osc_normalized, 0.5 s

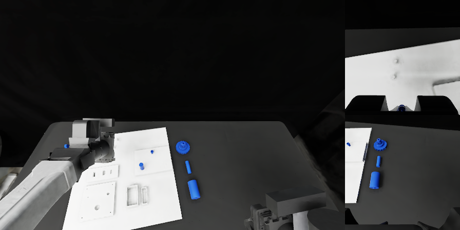R 254 -201 165, 68 11 -72, 15 -99 -1, 49. L 486 240 68, 63 -2 -78, -3 -100 0, 10. Camera 217 17 621, 65 -3 -76, -2 -100 2

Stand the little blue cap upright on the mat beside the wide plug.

[0.000, 0.000, 0.000, 0.000, 0.000, 0.000, -0.33, -0.016, 0.083, 0.013, 0.011, -0.003, 0.035, 1.00]
